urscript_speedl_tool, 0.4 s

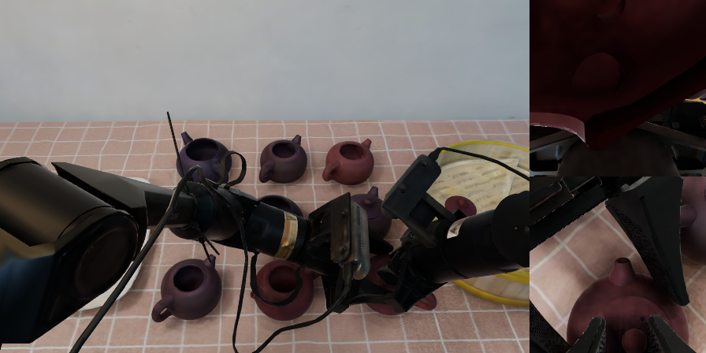R 155 481 294, -31 88 38, 67 -8 74, 21. L 148 500 300, 90 42 -10, 11 -2 99, 64. Camera 554, -1 73 69, 100 1 0

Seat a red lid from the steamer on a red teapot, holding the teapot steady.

speedl(in_tool([0.036, 0.007, -0.099, -0.13, 0.26, -0.04]), a=5) # right
rq_move(204) # right
speedl(in_tool([0.000, 0.000, 0.000, 0.00, 0.00, 0.00]), a=5) # left
rq_move(92) # left
